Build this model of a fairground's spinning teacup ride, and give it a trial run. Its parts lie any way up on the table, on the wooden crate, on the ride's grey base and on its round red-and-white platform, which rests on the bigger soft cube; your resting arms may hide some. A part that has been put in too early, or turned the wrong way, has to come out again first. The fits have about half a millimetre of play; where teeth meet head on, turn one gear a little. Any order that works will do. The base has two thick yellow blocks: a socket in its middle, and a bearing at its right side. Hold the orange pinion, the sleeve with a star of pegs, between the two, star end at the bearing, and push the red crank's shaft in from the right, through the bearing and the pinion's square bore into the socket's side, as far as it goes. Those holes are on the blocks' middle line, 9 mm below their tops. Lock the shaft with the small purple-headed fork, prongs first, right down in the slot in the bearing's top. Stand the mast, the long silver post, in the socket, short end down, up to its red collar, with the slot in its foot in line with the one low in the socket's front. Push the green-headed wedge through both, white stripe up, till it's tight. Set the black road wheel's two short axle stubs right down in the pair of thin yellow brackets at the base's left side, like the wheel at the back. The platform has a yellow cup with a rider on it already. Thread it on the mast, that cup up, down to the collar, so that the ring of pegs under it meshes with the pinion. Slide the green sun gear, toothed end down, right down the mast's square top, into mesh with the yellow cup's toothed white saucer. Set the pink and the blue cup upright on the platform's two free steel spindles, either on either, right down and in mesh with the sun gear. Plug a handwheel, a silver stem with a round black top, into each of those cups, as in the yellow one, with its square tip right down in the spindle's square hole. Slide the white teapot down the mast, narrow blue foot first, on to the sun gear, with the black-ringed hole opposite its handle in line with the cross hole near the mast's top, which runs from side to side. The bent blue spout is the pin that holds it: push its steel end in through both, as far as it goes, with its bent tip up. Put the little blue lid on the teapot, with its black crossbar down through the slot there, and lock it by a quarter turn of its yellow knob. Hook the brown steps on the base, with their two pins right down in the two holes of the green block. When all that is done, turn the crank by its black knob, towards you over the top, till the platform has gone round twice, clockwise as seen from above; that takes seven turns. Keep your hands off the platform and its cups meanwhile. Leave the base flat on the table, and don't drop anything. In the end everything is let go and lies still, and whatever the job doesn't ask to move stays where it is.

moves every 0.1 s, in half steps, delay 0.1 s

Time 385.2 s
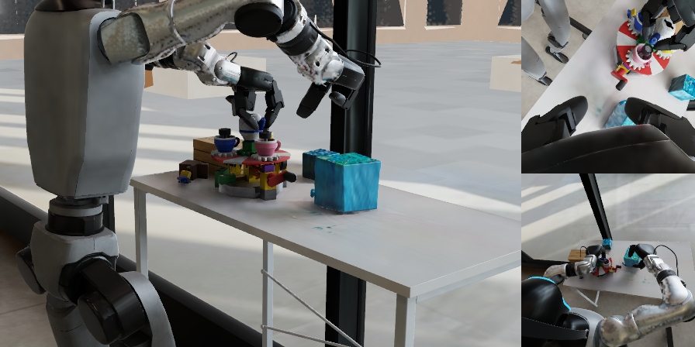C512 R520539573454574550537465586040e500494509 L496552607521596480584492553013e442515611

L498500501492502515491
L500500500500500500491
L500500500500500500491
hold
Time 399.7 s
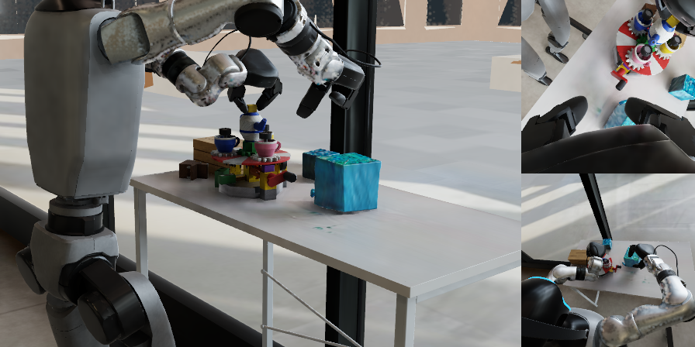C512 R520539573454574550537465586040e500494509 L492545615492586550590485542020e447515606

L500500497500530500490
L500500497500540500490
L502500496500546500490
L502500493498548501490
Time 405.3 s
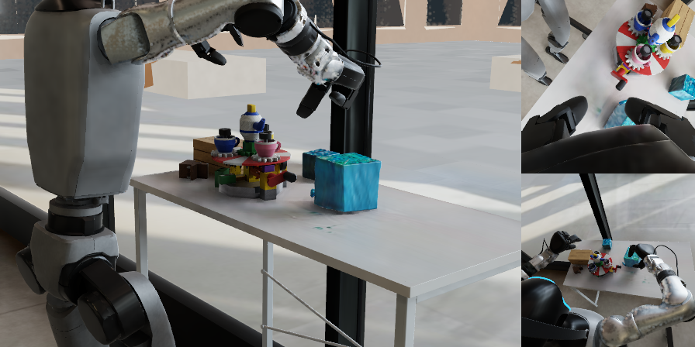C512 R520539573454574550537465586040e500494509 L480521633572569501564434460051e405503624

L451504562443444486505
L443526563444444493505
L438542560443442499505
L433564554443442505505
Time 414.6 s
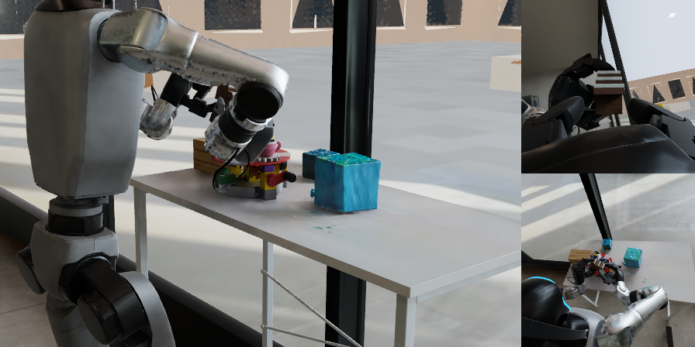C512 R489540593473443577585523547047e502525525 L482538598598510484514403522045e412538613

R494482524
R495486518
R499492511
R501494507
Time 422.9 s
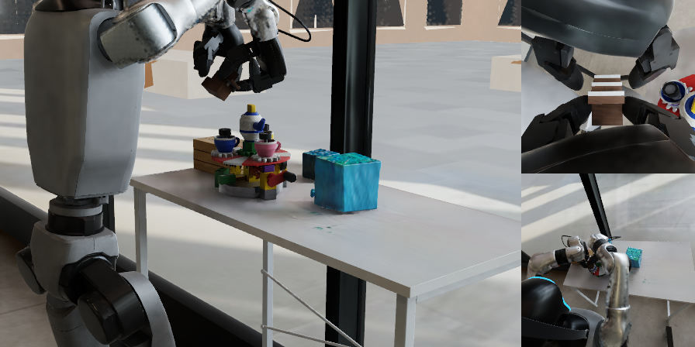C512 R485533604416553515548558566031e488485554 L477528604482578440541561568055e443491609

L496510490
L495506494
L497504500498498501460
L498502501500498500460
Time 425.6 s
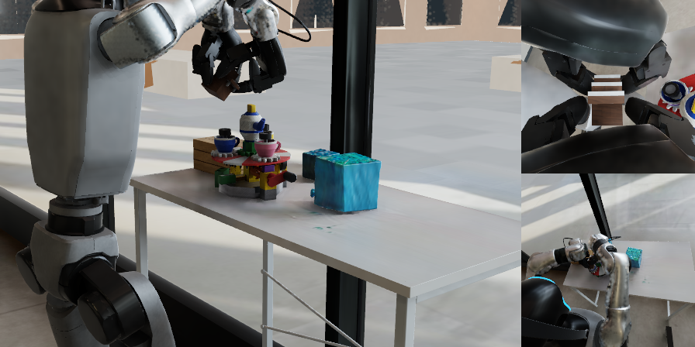C512 R484533604416552515548559565041e488485554 L476529602483578440540561568031e442489609

R540480494502500496500 L457488482474506501490
R549478492505500493500 L444490472466510501490
R549490481512496487500 L426504458453516498490
R544502472520494480500 L416518449446520499490
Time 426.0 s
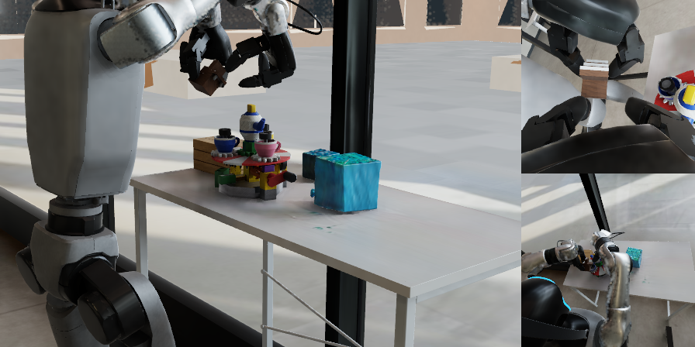C512 R490530603416553516548557567041e489484552 L469527601482569430542570558031e435490614

R544514459529490472500 L416546449447522485490
R541522453533486465500 L424564452454522471490
R551526442544480459500 L459582480479504452490
R555530436549476452500 L497586508503488436490e403578511
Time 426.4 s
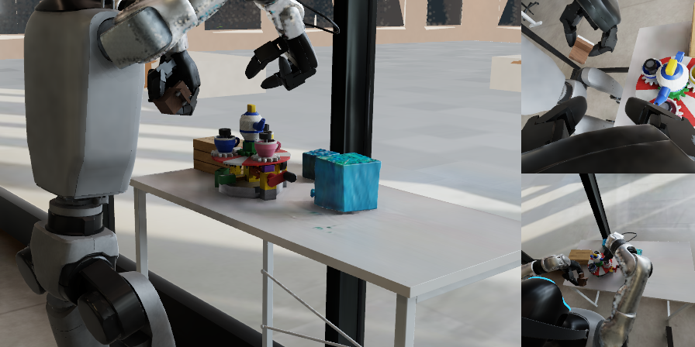C512 R500531595426562524554536576041e496483539 L453538597480547414549581533031e420503623

R558532433552476450500 L526580539524468439490e424556498
R552534435547474451500 L539570556530458447490
R546530441546476455500 L539562559532454461490
R543524446543476457500 L533556572536452468490
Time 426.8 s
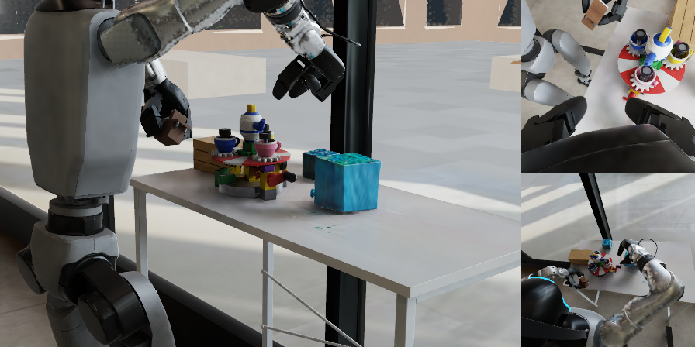C512 R513536582442572539552496585041e500487520 L453555603512559420562558552031e407515623

R536520456538480464500 L525546568536456477490
R534514463533482468500 L517544568535458483490
R521504482521488479500 L513538563535462488490
R507498496512492489500 L508536557533466492490
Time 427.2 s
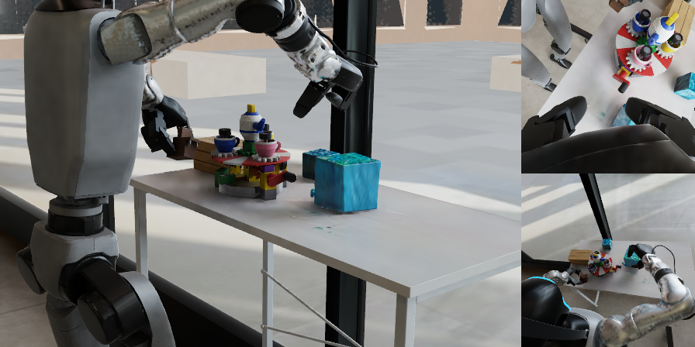C512 R520539573453573549541468586041e500493510 L457565613537571441550538578031e404523621

R498498504505496496500 L507534550533470495490
R495500504 L504534547533470498490
R495502504 L506532540535474501490
R495502504 L505530539537476502490
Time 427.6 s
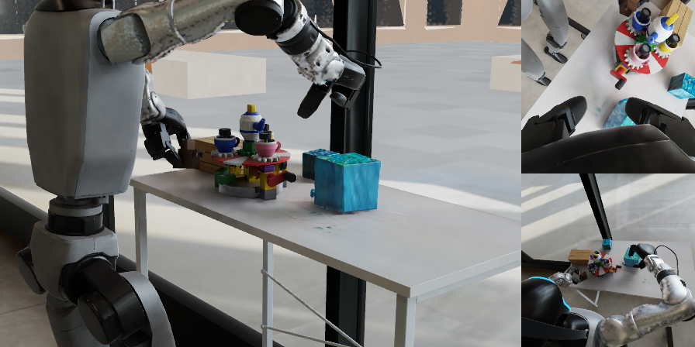C512 R521539573455573551538464585041e500494510 L459573620547580464536520591031e406530618

R495500504 L515522524532482504490
R495496504 L525518513525486505490
R497498503 L533510498514494504490
L533504495507496502490
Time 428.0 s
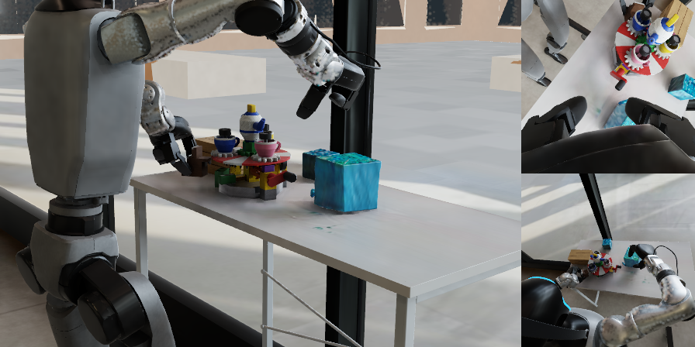C512 R520539573454573551537464586041e500494510 L464577623549586483526505597031e412535615

L525502492
L519502491
L509500495
L505500496
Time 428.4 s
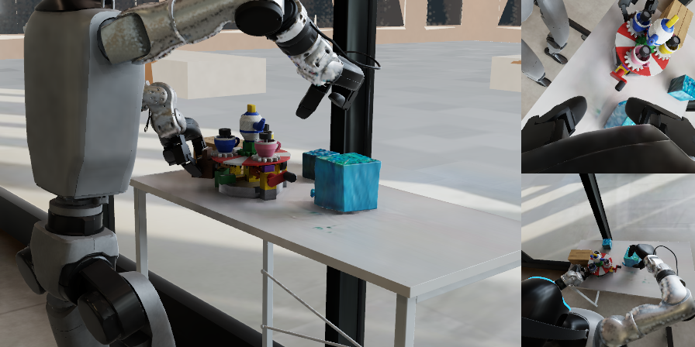C512 R520539573454573551537464586041e500494510 L468578622548586486524503597031e417537613

L502500496
L500498494
L502498493
L502498493
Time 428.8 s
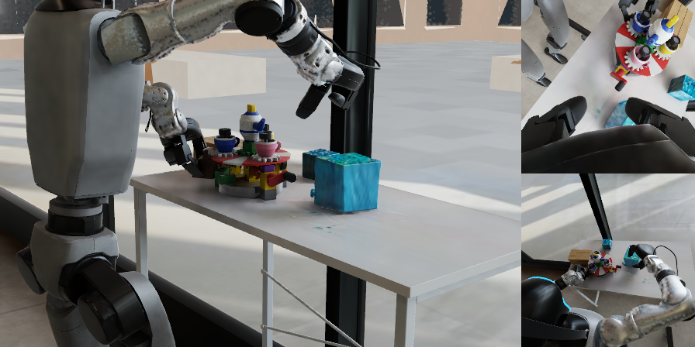C512 R520539573454573551537464586041e500494510 L469578623548587486524502597031e418537613

L502500496
hold
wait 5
L503500497
L505502496500500497490
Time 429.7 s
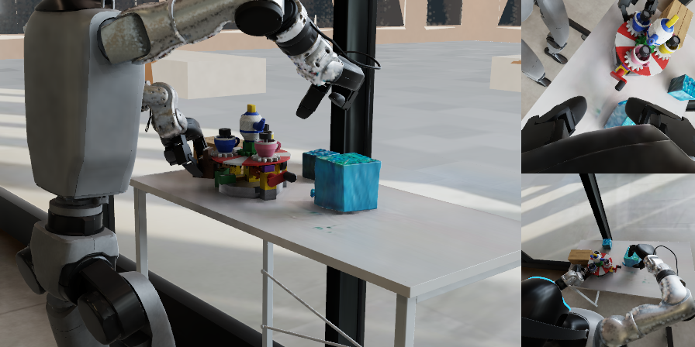C512 R520539573454573551537464586041e500494510 L469578622548586485525503597031e418537613

L506504498
L501506502
L500508500
L500510500
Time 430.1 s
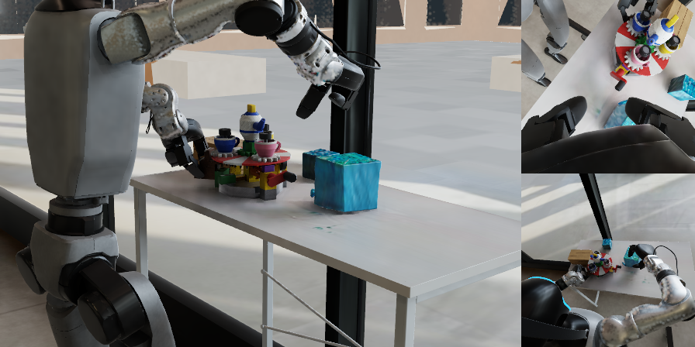C512 R520539573454573551537464586041e500494510 L469578621550586486524502597031e418537612

L500514500
L500518500
L500516500
L499512498
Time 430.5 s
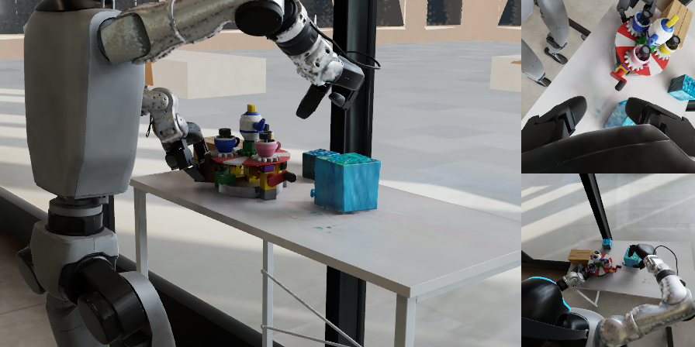C512 R520539573454573551537464586041e500494510 L470580622550586486525502597031e418538612

L500500500
hold
hold
hold
L497502497
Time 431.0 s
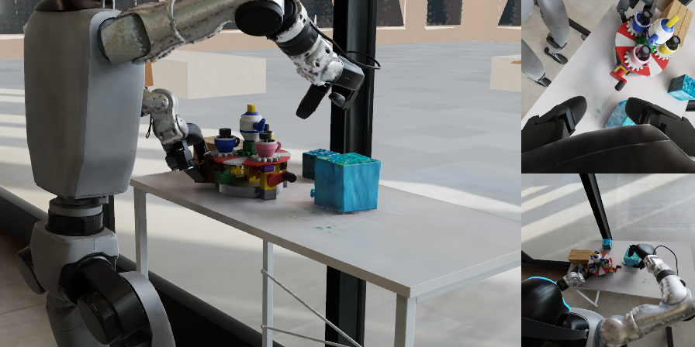C512 R520539573454573551537464586041e500494510 L470580622550586486525502597031e418538612

L495506497
L496506495
L496506495
L497506497
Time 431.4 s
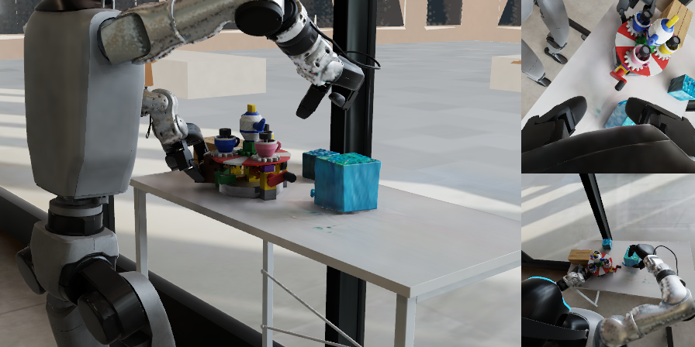C512 R520539573454573551537464586041e500494510 L470580622550585486524502597031e418538612

L500506497
L499506498
L498506501
L496506501
L493506501
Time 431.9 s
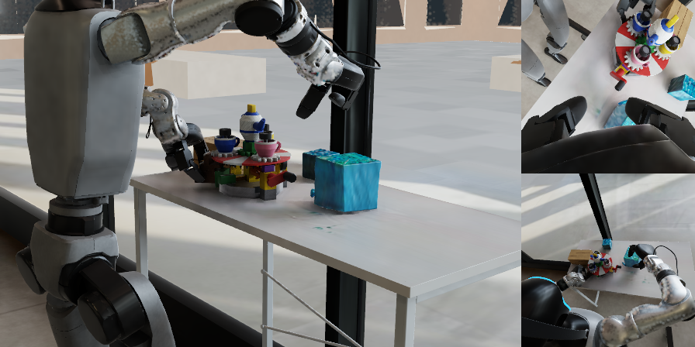C512 R520539573454573551537464586041e500494510 L470580622550585486525502597031e418538612

L493506498
L492506497
L493506495
L496506493
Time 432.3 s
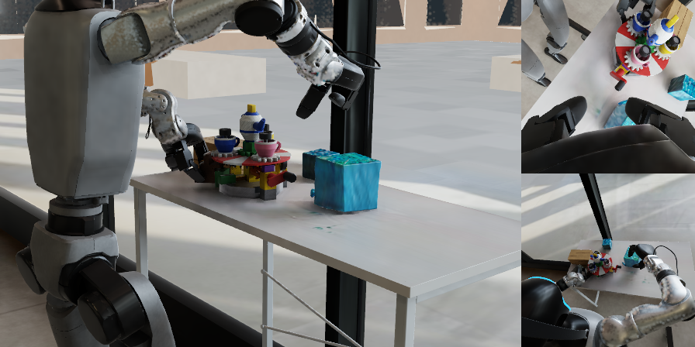C512 R520539573454573551537464586041e500494510 L470580622551585486524501597031e418538612

L498506494
L499506496
L497508497e499508493
L497508500e499508493
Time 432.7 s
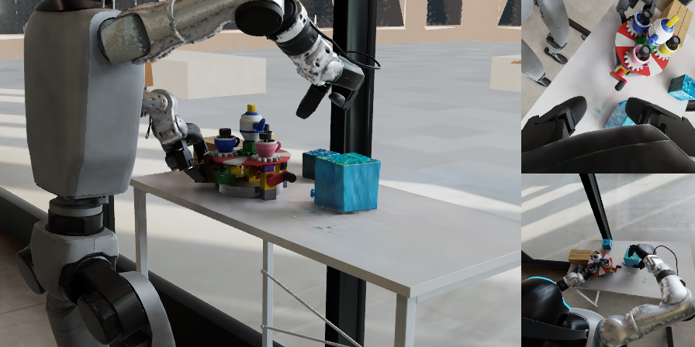C512 R520539573454573551537464586041e500494510 L470580622551585487524501597031e418538612

L497506500
L496506498
L495506497
L495506497
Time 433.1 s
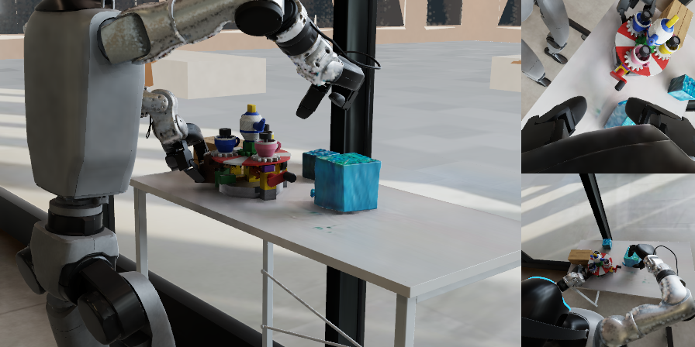C512 R520539573454573551537464586041e500494510 L470580622550585486525502597031e418539611

L496506495
L495506497
L495506497
L497506497
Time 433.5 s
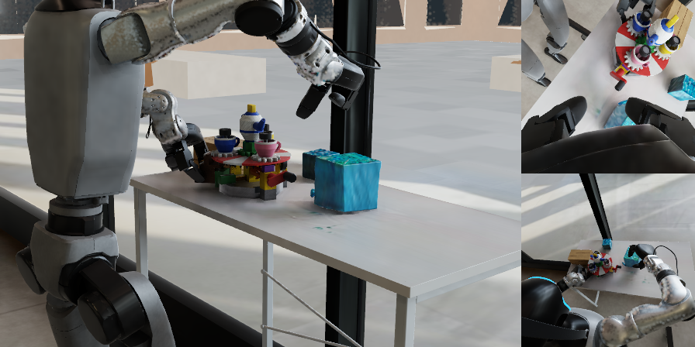C512 R520539573454573551537464586041e500494510 L470580622551585486524501597031e418539611

L497506497
L497506497
L501498502
L507490505
L507492505
L507492505
L507492505
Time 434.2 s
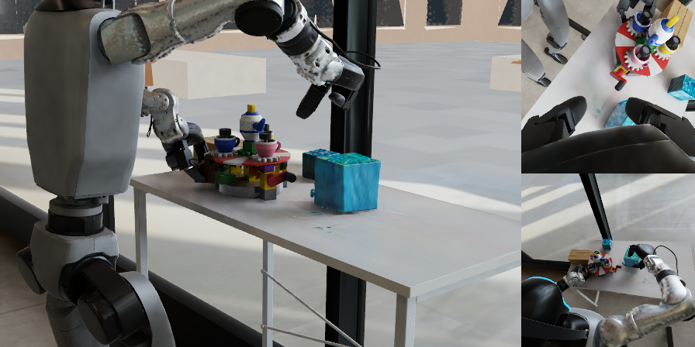C512 R520539573454573551537464586041e500494510 L470580622549586485525503597031e418538611

L507492505
L507492505
L505492506
L504492505
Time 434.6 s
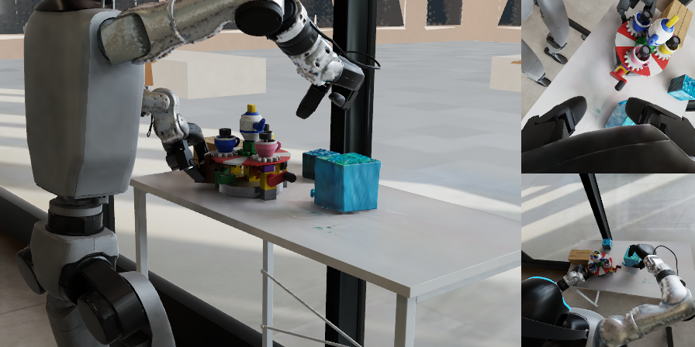C512 R520539573454573551537464586041e500494510 L470580622548586485525503597031e418538611

L505494503
L505494503
L504494505
L504496502
L504496502
L503496503
L504496502
L504496502
L503496503
L499500498501500502490
L495504494501500504490
L495504494
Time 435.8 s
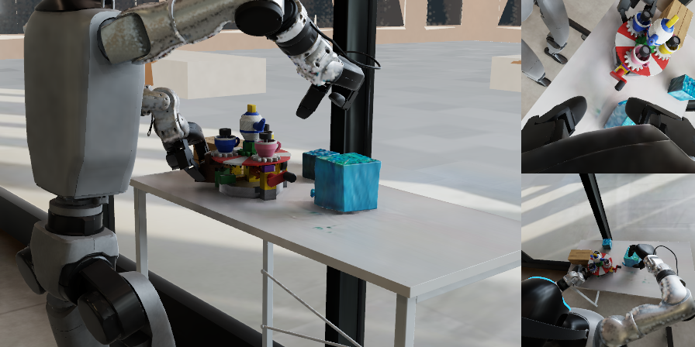C512 R520539573454573551537464586041e500494510 L470580622548586485525502597031e419538611

L496506493
L496506493
L499508493
L499508496
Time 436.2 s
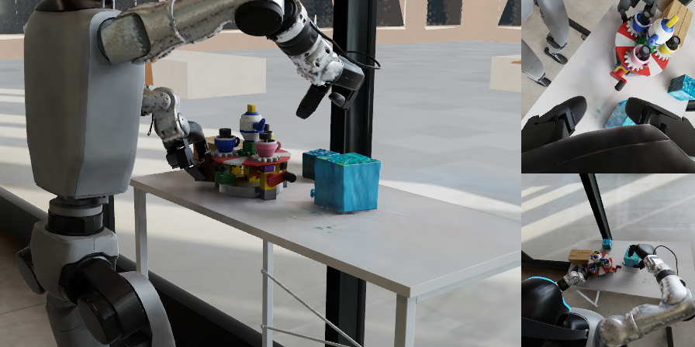C512 R520539573454573551537464586041e500494510 L470580622548587487524501597031e419538611

L496508498
L495506497
L492506497
L490506495
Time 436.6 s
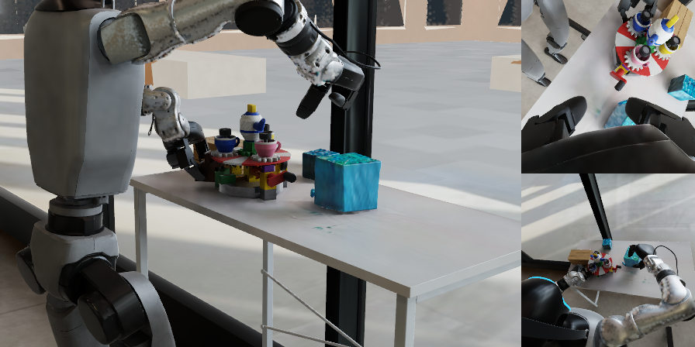C512 R520539573454573551537464586041e500494510 L470580622548587486524502597031e419538611

L489508491
L491510487
L494512484495500504490
L497514487494502505490
